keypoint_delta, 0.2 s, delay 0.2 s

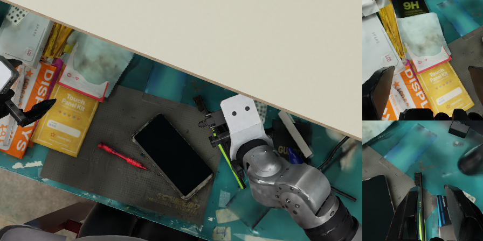R 74 768 132, -27 71 65, 93 0 38, 25. L -238 748 176, 55 67 49, 67 -1 -74, 80. Camera 891, 0 99 15, 100 0 0

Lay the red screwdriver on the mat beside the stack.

R502498500498501500506501502 L500500500503500497496500503
